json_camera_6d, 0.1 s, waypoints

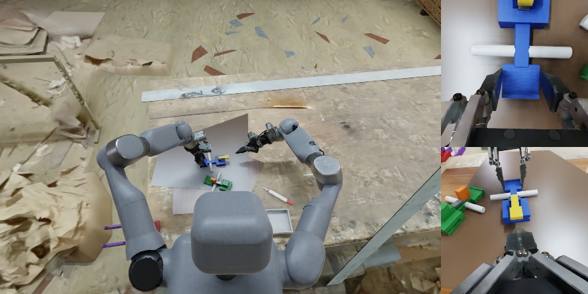R 86 31 1283, -84 42 35, -17 -81 56, 0. L -84 83 1307, 31 50 81, 16 81 -56, 46. Camera 1141, 2 -57 -82
{"right": {"position": [0.086, 0.031, 1.283], "rotation": [-0.522, -0.411, -0.748, -0.168, -0.810, 0.562], "gripper": 0.000}, "left": {"position": [-0.084, 0.083, 1.307], "rotation": [0.936, -0.306, -0.173, 0.162, 0.811, -0.563], "gripper": 0.046}}

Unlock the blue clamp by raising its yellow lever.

{"right": {"position": [0.067, 0.046, 1.300], "rotation": [-0.522, -0.413, -0.746, -0.155, -0.815, 0.559], "gripper": 0.000}, "left": {"position": [-0.085, 0.083, 1.307], "rotation": [0.936, -0.308, -0.169, 0.165, 0.810, -0.563], "gripper": 0.000}}
